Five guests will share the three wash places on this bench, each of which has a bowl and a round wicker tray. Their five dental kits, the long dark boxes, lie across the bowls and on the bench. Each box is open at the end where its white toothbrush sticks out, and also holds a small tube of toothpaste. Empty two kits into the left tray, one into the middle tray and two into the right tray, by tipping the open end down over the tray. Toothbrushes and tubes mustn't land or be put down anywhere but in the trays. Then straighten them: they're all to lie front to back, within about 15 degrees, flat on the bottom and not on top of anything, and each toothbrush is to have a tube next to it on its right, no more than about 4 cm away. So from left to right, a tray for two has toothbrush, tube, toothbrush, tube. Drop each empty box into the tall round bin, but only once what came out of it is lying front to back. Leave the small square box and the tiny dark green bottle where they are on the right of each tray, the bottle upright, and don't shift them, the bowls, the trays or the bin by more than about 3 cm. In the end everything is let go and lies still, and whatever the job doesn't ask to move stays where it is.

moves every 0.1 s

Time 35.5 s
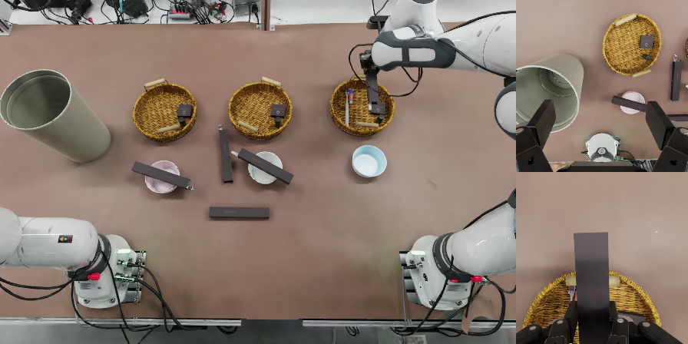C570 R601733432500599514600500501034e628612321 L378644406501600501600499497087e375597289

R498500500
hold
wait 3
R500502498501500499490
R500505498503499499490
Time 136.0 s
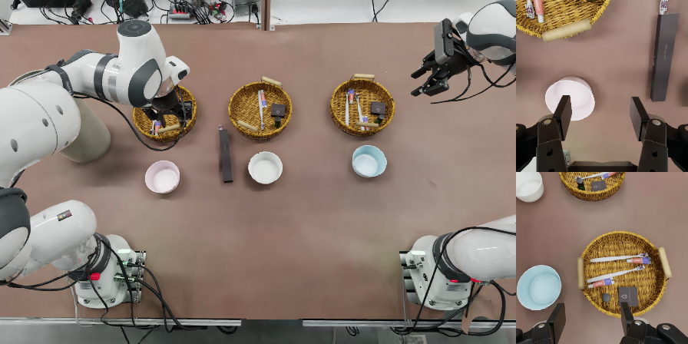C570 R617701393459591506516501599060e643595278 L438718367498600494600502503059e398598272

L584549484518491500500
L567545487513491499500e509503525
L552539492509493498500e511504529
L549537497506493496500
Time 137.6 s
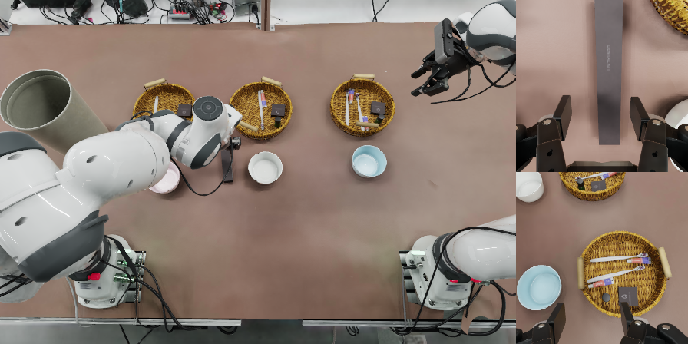C570 R617701393459591506516501599060e643595278 L468749360497599513599502511059e420608276

L509499504
L504500502
hold
hold
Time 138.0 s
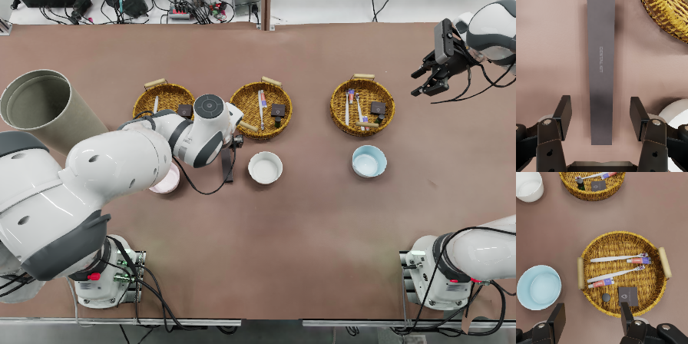C570 R617701393459591506516501599060e643595278 L470748361498599513599500512059e421609276

hold
hold
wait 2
L500505500502500500500
L500511500504500500500
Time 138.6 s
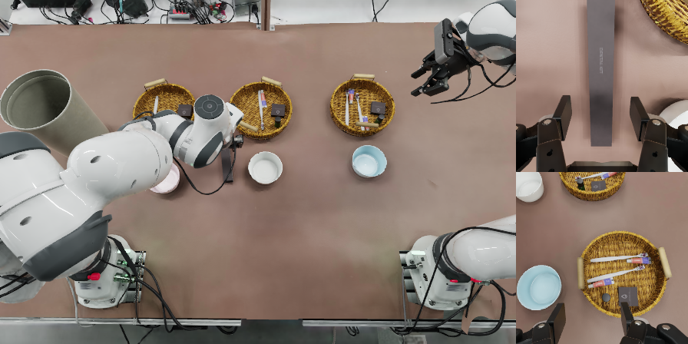C570 R617701393459591506516501599060e643595278 L470749361498599514599500512059e422610276

L499525500507500501500
L496538499510500502500
L493543500510500503500
L491543501509500504500
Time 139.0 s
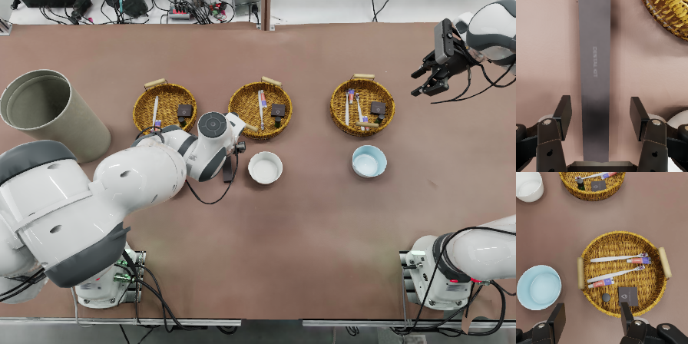C570 R617701393459591506516501599060e643595278 L471758360498597522599499512059e428614275

L492531502506500503500
L495519502503500501500
L499507502
L503499502
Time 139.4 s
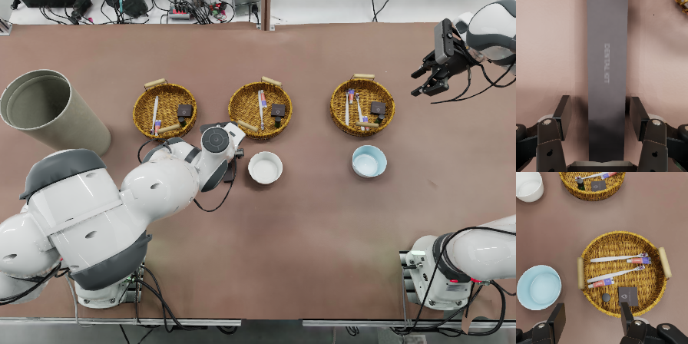C570 R617701393459591506516501599060e643595278 L468766361495596527599502513059e434620274

L504495502499501498460
L504494501499501498460
L504494499499501499460
L504494498499500499460
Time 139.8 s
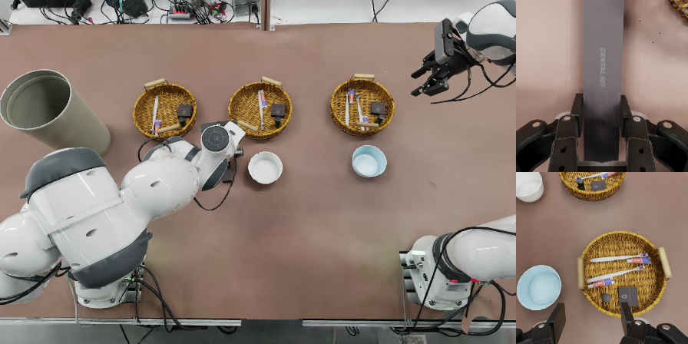C570 R617701393459591506516501599060e643595278 L469765362495596527599502512035e435620275

L503493498499500499464
L502492497499500499464
L501485497499500499464
L500478497
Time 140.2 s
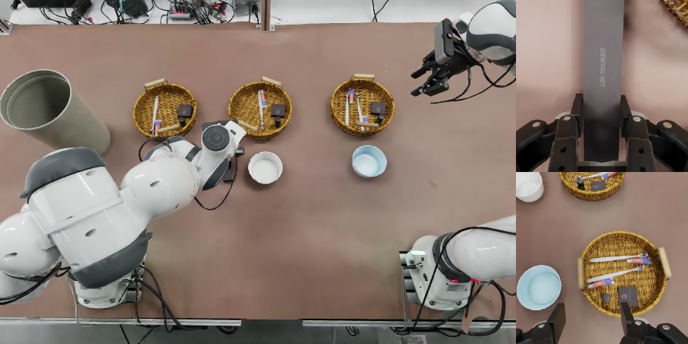C570 R617701393459591506516501599060e643595278 L470764362496596528599501512035e434619274

L500458496
L499442493
L493428491
L485423489496500500490
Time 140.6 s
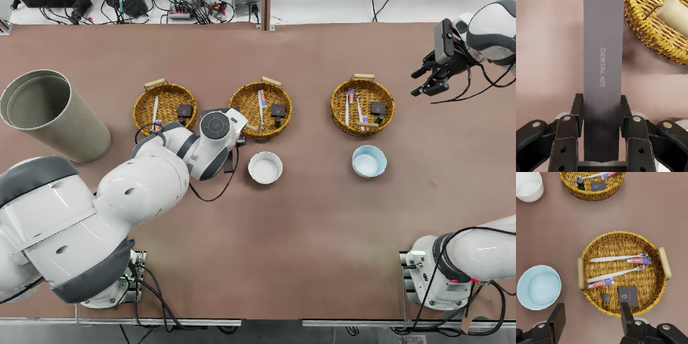C570 R617701393459591506516501599060e643595278 L472748366497595530599500510035e427614269

L466436493495500500490
L449453498494500500490e441464497
L430477507493501500490e447470512
L418493514493503501490
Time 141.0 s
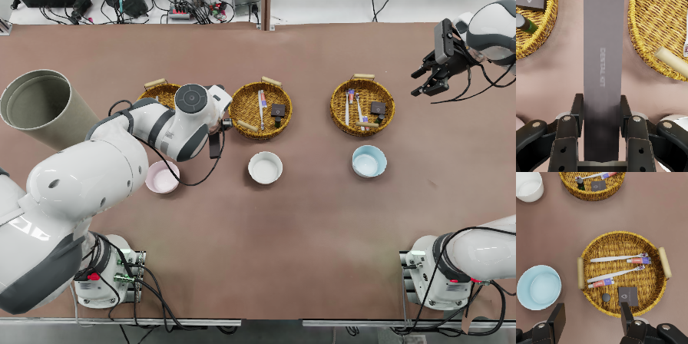C570 R617701393459591506516501599060e643595278 L460730372498596529600499510035e413605266

L412502519493504501490
L412505521493505501490
L417508521492506500490
L422511521491506499490
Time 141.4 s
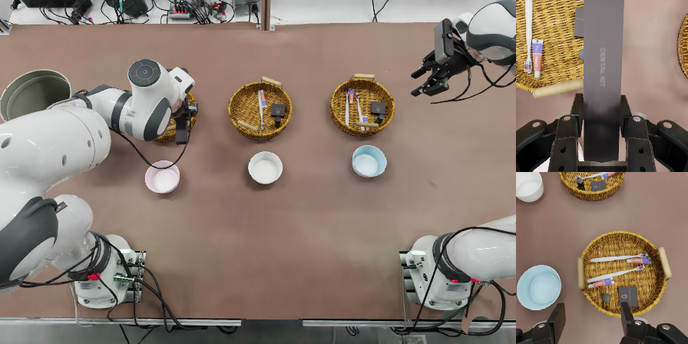C570 R617701393459591506516501599060e643595278 L433727383497597525600501507035e404600273

L433515518490506499490
L440517516489506499490
L457517510489505499490
L472514506490504498490
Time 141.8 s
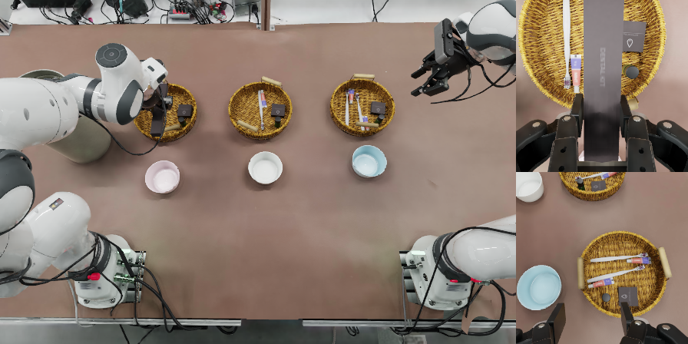C570 R617701393459591506516501599060e643595278 L414730390498598519600502503035e394598284

L489510500492503498490
L499508496494502499490
L502507493495502500490
L501506492496502502490
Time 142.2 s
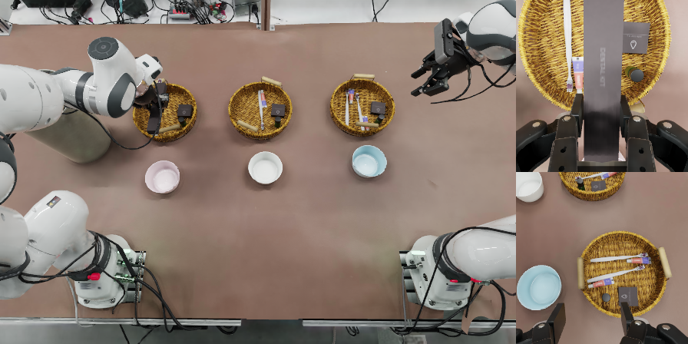C570 R617701393459591506516501599060e643595278 L413731391501599516600499502035e388597289

L500506491497501502490
L499506492497500502490
L498505493497499502490
L499504495
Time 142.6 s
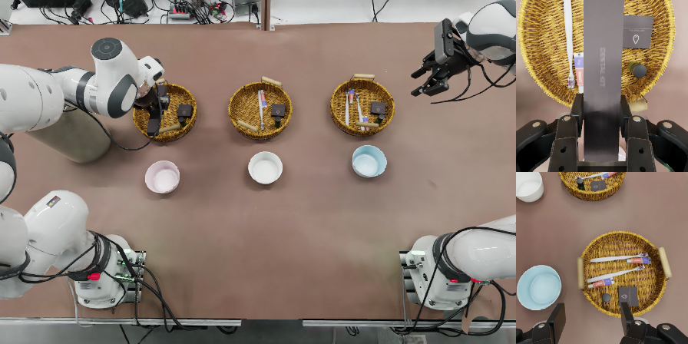C570 R617701393459591506516501599060e643595278 L413732390499599514600501501035e387597289

L500503497
hold
hold
hold
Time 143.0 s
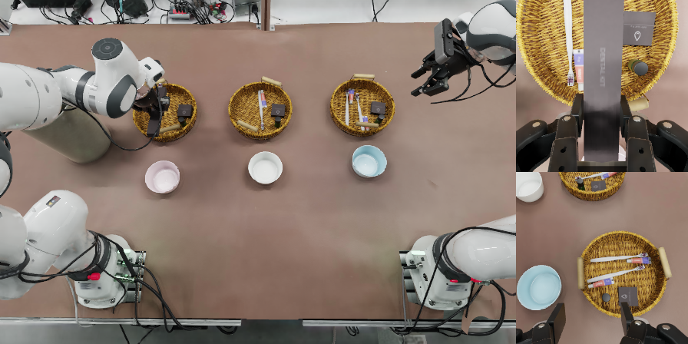C570 R617701393459591506516501599060e643595278 L413733389499599512600501501035e386597290

hold
hold
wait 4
L499502500499500500490
L499505501497500500490
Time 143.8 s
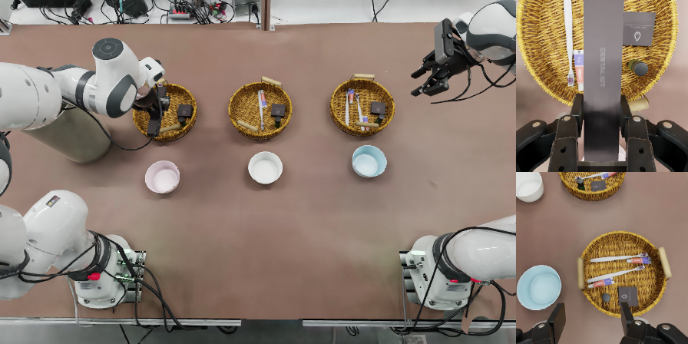C570 R617701393459591506516501599060e643595278 L412733389497599513600503501035e384598291

L500513501493499499490
L505519502490498496490
L510524504486497492490
L513528505483498491490
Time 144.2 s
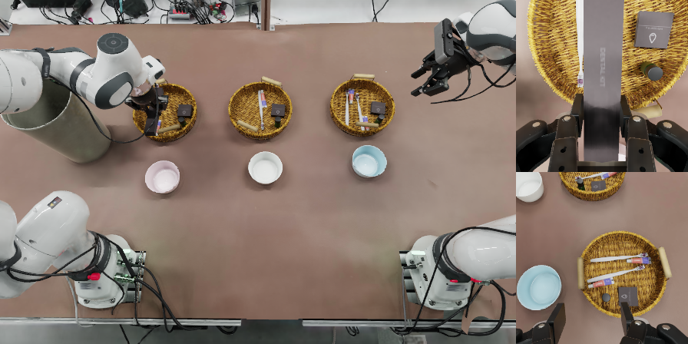C570 R617701393459591506516501599060e643595278 L409734391493599508600506503035e372599299

L514526508481499493490
L514521513482500495490
L514517516483501496490
L513514517485501497490
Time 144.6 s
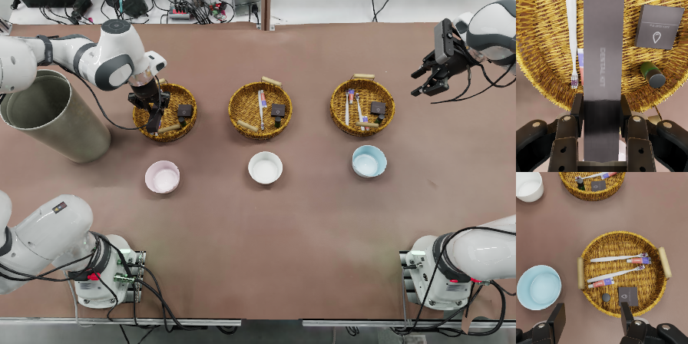C570 R617701393459591506516501599060e643595278 L410740394498599489600503505035e359609315

L513512513488501498490
L512510509491502498490
L512508504494502498490
L510506501497503499490
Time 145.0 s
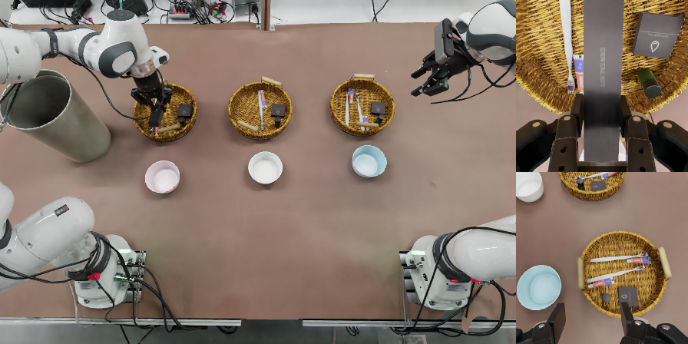C570 R617701393459591506516501599060e643595278 L411742398500598481600502506035e355615323

L509502494498503499490
L508499489499503500490
L508493480499503500490
L509488471498503500490
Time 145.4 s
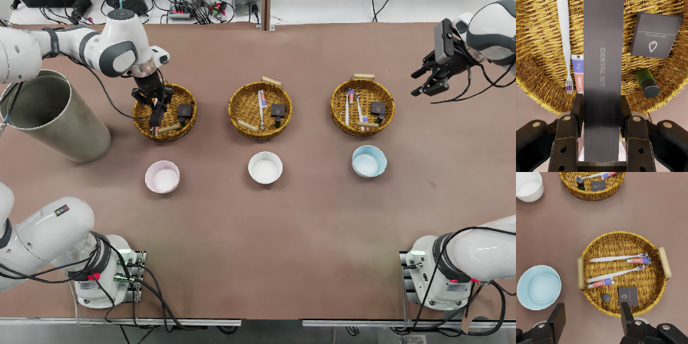C570 R617701393459591506516501599060e643595278 L411742398500598480600501505035e355615323

L507483462498503500490
L504480455
L500478451
L497478450498502501490
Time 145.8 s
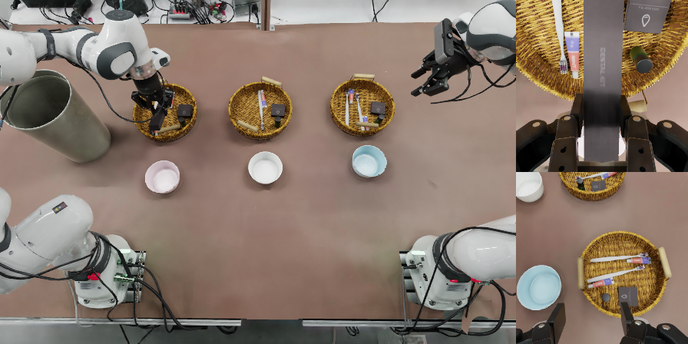C570 R617701393459591506516501599060e643595278 L414736390501598479600500505035e356611317

L495479450498502501490
L494481452498503501490
L493482453499503501490
L491485456499503502490e607467425
